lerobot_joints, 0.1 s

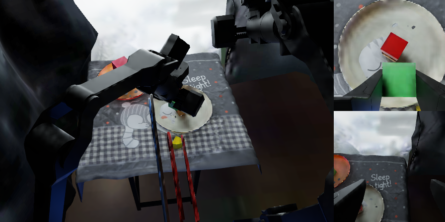R joints 4 79 91 -48 1 0, 389 -221 336, 81 5 -58, 7 -100 1, 70. L joints -39 118 99 -44 -1 0, 392 -66 103, 36 -27 -89, -62 -78 -1, 26. Camera -128 -1 710, 62 -5 -78, -9 -100 -1
{"right_j1.pos": 4.2, "right_j2.pos": 78.6, "right_j3.pos": 91.1, "right_j4.pos": -48.1, "right_j5.pos": 0.7, "right_j6.pos": -0.2, "right_grip.pos": 82, "left_j1.pos": -39.0, "left_j2.pos": 118.3, "left_j3.pos": 99.3, "left_j4.pos": -44.3, "left_j5.pos": -0.7, "left_j6.pos": -0.4, "left_grip.pos": 30}

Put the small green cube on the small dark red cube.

{"right_j1.pos": 4.2, "right_j2.pos": 78.6, "right_j3.pos": 91.1, "right_j4.pos": -48.1, "right_j5.pos": 0.7, "right_j6.pos": -0.2, "right_grip.pos": 81, "left_j1.pos": -38.8, "left_j2.pos": 118.8, "left_j3.pos": 99.7, "left_j4.pos": -44.0, "left_j5.pos": -0.3, "left_j6.pos": -0.2, "left_grip.pos": 18}
